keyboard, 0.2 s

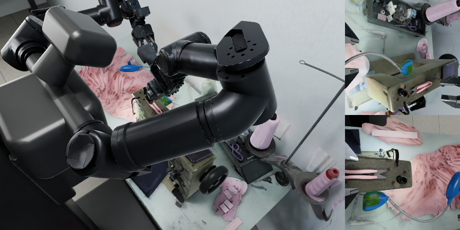R -60 673 599, -24 91 33, 81 0 58, 40. L -97 697 870, 35 67 -66, -88 0 -47, 37. Camera 1012, 0 79 61, 100 0 0

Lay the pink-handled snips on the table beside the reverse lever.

R> a3 f2 w4 L> s1
